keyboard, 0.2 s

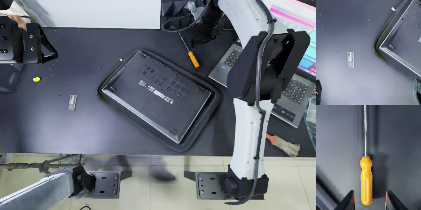R 160 468 461, -6 98 20, 94 -1 34, 33. L -273 253 221, 1 89 46, 100 -2 2, 98. Camera 557, 0 93 38, 100 0 0

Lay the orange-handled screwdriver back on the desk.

R> r15 i1
